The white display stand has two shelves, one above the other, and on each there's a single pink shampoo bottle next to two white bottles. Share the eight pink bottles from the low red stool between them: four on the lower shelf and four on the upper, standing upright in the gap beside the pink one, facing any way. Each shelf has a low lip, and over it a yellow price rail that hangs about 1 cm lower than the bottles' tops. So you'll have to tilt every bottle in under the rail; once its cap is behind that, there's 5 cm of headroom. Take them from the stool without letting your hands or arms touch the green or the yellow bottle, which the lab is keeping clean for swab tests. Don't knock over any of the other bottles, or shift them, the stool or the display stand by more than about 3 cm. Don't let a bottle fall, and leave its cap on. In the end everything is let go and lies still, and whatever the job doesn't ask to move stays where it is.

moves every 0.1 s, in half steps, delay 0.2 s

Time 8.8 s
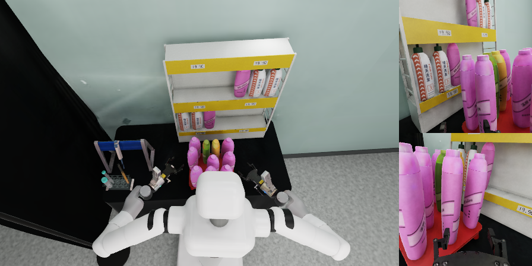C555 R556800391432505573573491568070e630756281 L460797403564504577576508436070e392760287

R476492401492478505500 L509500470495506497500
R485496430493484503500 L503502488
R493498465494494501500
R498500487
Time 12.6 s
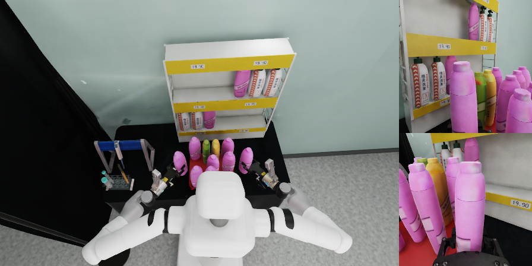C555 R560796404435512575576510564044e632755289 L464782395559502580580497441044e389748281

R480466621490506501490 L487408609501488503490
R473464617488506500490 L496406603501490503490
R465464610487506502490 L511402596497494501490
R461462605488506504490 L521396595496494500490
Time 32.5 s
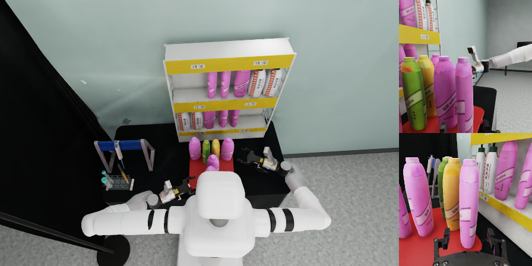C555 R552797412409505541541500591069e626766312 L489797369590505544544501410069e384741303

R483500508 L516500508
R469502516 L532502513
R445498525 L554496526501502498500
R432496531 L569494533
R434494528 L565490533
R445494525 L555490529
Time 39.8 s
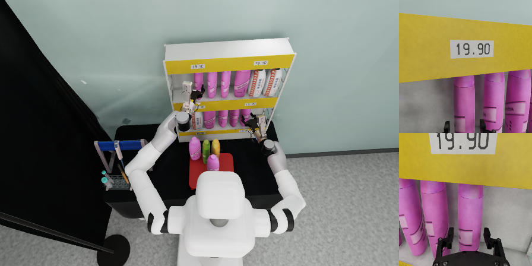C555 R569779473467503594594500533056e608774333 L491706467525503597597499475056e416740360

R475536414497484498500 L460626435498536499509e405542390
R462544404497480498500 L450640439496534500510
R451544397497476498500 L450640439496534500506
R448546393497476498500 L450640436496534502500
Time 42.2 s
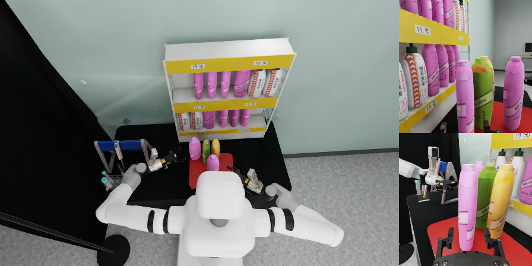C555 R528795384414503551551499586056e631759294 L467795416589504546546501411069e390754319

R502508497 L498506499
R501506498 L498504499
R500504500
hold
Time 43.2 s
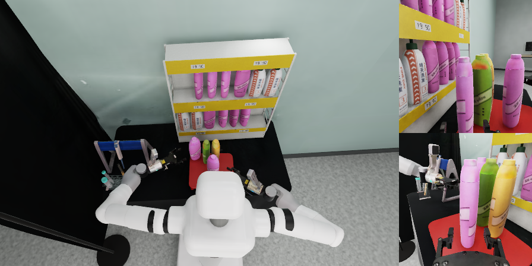C555 R528797383414506551551500586056e630760294 L466797415589506546546500411069e391754320

R435496540 L572496532501504498500
R439494538 L568492530
R448492531 L555492529
R462496524 L539494521
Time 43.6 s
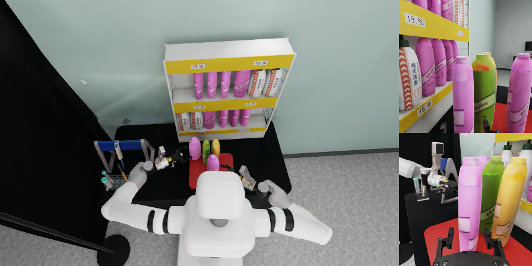C555 R519798388414506550550500586056e625769297 L476798419589506545545499411069e394758323

R470494519 L532494517
R483498513500500500466 L519496511503500499460
R491496506500500500466 L512496507503500499460
R496498502500500500476 L504496505500500500464
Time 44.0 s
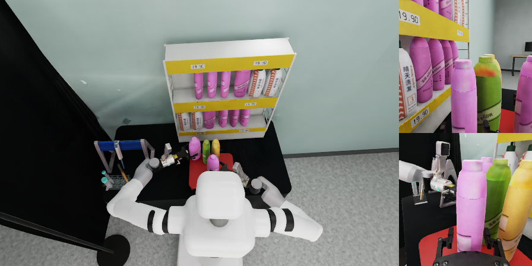C555 R511797393414505550550500586056e619776301 L484798423589506545545499411069e398761327

R497498501500498500479 L503494502500500500479
R500480500500500500479 L501484503500500500479
R503464499500500500479 L502472501503500499479
R523448489501504503490 L492456505503498499490
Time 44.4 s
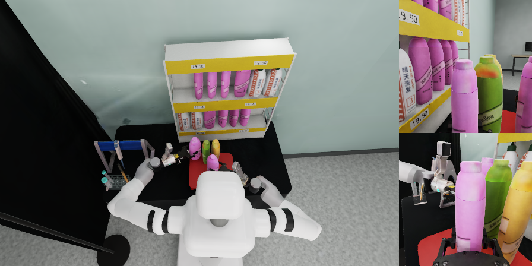C555 R510797394414506550550500587044e619776302 L485798424589506545545499411044e398762328

R543438479501508506490 L487442511501494498490
R573460491498514503490 L465428523501488498490
R593480505496518502490 L453422527500484500490
R605494543494522499490 L452418532498482503490
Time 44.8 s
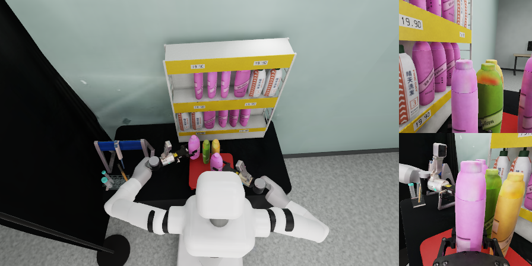C555 R517790392416507554554502584044e624770299 L483792425588508547547498412044e395758326

R601496569491524499490 L462416531498480503490
R593496597490528496490 L485406536496478502490
R581496608489526495490 L503400537493478503490
R577484615489526498490 L515388540493480503490
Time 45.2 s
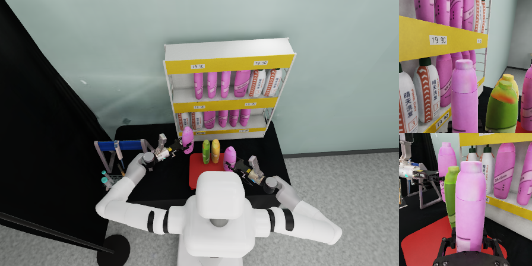C555 R535790400424510565565507575044e630760296 L475782430581512557558496418044e390751323

R579480616489526498490 L513384543492478505490
R582478611489526495490 L511378544492478505490
R585476611488526497490 L514374542493478503490
R588474605488524497490 L514380534494480501490e521506546
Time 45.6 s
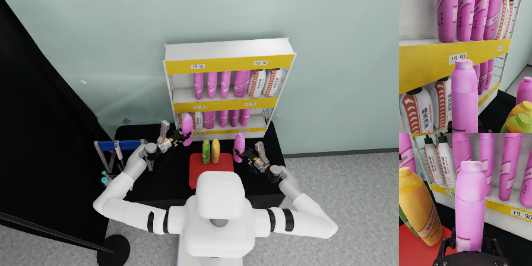C555 R552793421439522576579512560044e629763302 L475767438569523568572491431044e389745325

R587472600488524497490 L513388529496484500490e525506548
R567472578491520499490 L508412521499488497490
R544472558496514500490 L505428515503492499490
R517480529 L502458508
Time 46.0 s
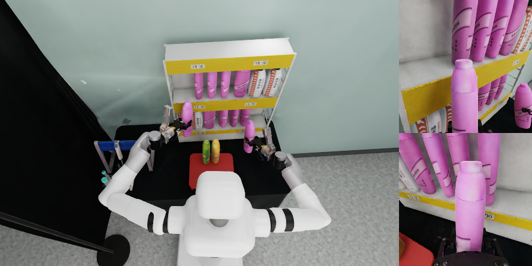C555 R570793441454535582589515543044e626765312 L476749445557533575582487444044e392746333

R503480514 L504468505
R495486504 L501480503
R498486503 L502482501
R498486503 L501482503
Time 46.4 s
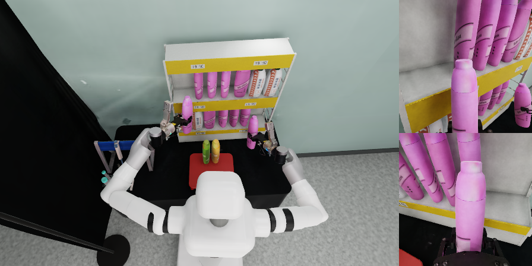C555 R575791448460538583591516537044e625766316 L476743446554534577584488447044e394745336

R498486503 L501482503
R498488503 L502484501
R499490502 L500490500
R497494501 L500496500
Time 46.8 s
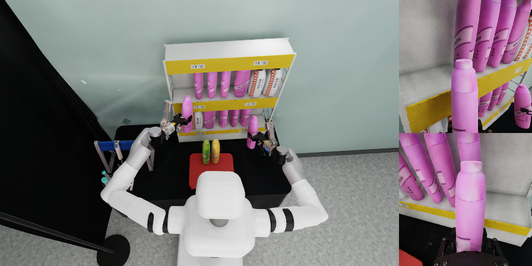C555 R575791448460538583591516537044e625766317 L476741447554533577584488447044e394745336

R498496499
hold
hold
hold
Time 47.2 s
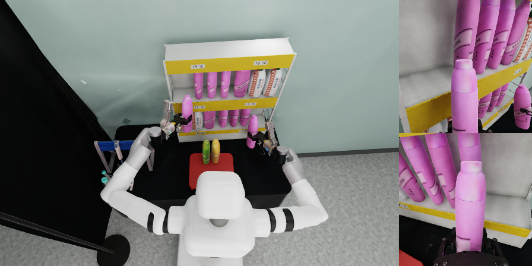C555 R575790448459537583591516538044e625766317 L476740447554532578584488447044e394745337

hold
R512500515497502501490 L498476508496494500490
R525496532493504500490 L496454514493490500490
R537486555490510501490 L496420526493484500490
R540474569490512501490 L492404535490480501490
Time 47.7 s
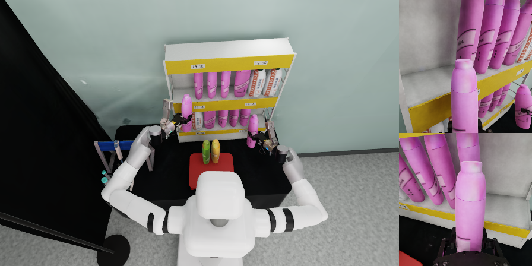C555 R576790450460538583591517537044e624765318 L476739447552534578585487449044e396744339

R534466570493510500490 L495394542491480499490
R529462564495508497490 L498396546491482499490
R520458559499508497490 L500408549493482500490
R517452557503508499490 L501416552494482499490e549424551
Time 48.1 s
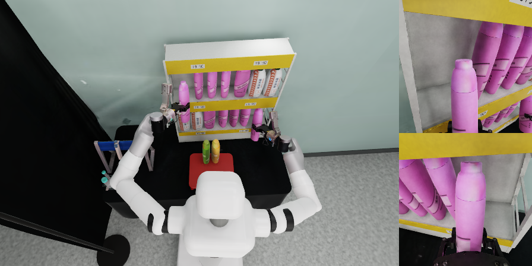C555 R584785462465544583594519529044e620764329 L473721455540541582592483464044e404738351

R512456550508506498490 L505432550497482501490e539430536
R508458545512506496490 L499440548505482503490
R501468536518504497490 L503456542514484504490
R497474531524504496490 L501466536520486505490
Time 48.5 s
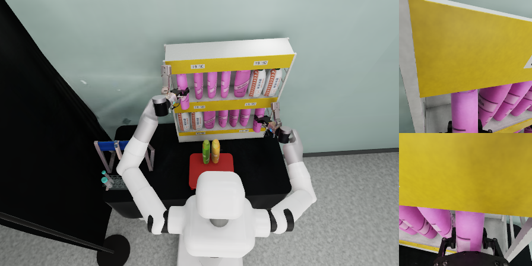C555 R587777472470542586595516525044e617762337 L472706465529543585596482477044e413727361

R497496524525504497490 L504482528524490507490
R496514518525502497490 L503494525527490510490
R496532514525502494490 L504518521529490511490
R497538512525502494490 L502532520528492512490
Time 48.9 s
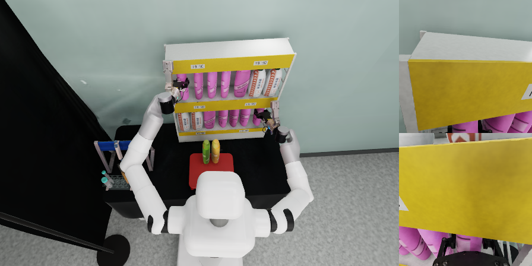C555 R587771479473525593596509525044e614764339 L472698472518529594598488484044e417726363

R496548510521502496490 L501548517525492513490
R498552508518502497490 L501556514523492512490
R497546505509502496490 L502556508512496507490
R499540502 L501550503
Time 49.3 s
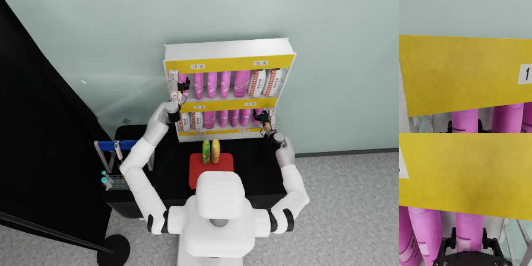C555 R586776481475508597597501525044e611769338 L472701476510509599599497490044e415732362

R500520500500500500514 L499526502501498503514
R500508500500500500513 L500510500501498503513
R501504487500500500511 L499504486499500502511
R505512473 L500510474
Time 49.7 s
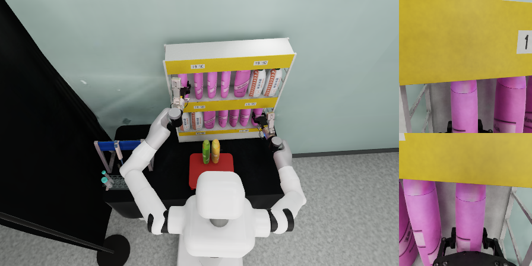C555 R586781482476504597597500524049e609771337 L472707477509505599600499491049e414736360

R513518456 L495514462
R514518450 L495518455
R515518441 L495518443
R514518436 L494518433
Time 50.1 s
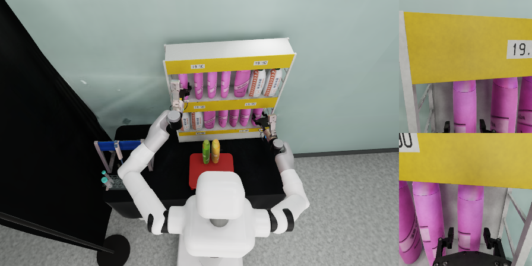C555 R587779476476503597597500524055e612771332 L472706471509504599600499491056e411736358

R518520424495500497511 L493516423498500503511
R519518415495500497511 L492516418498500503511
R517518431496500500510 L495516436496500502510
R511520448496500500505 L497516456
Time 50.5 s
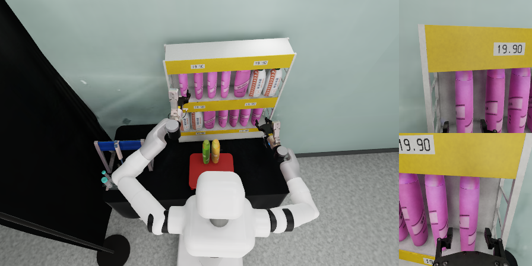C555 R590779465476503597597500524059e618771322 L471706459509504600600499491059e405738353

R505520473 L499516478
R502518489 L499516494
R502516497 L499518502
R502514497 L501516503
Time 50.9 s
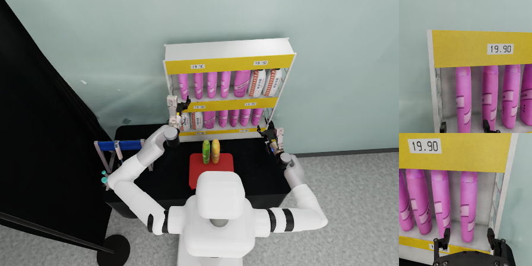C555 R592779454476504597597500524069e624768312 L470706449509504600600499491069e401738349

R501514498 L501516503
R501512498 L499516502
R500508500 L500514500
R500506500 L500508500
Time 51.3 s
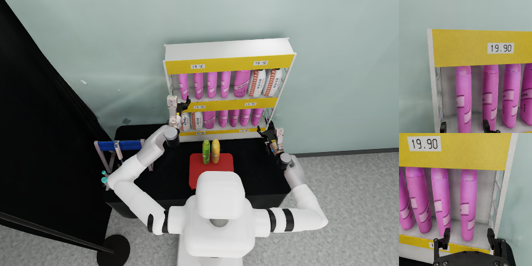C555 R593780454476504597597500524069e624768312 L470706449509504600600499491069e401738349

R502504501 L502504501
hold
hold
hold
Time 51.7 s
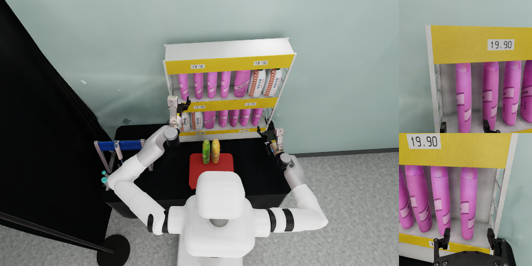C555 R593781454476505597597500524069e624768312 L470708449509505599600500491069e401738348

hold
hold
hold
hold
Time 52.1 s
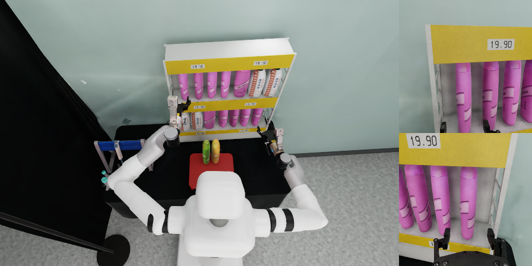C555 R593781454476505597597500524069e624768312 L470708449509506599600500491069e401738349

hold
hold
hold
hold
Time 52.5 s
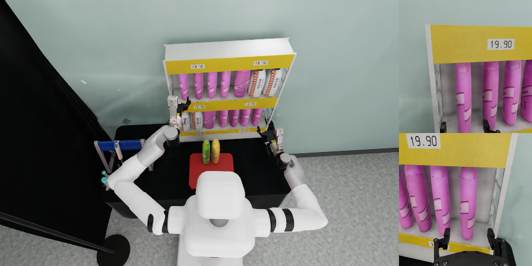C555 R593781454476505597597500524069e624768312 L470708449509506599600500491069e401738349

hold
hold
hold
hold
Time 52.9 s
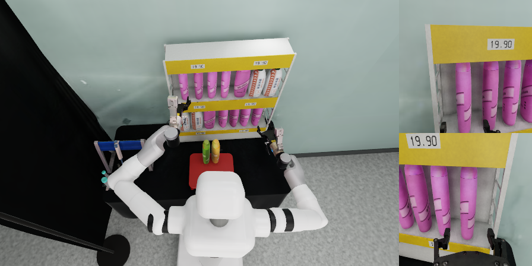C555 R593781454476505597597500524069e624768312 L470708449509506599600500491069e401738349

done
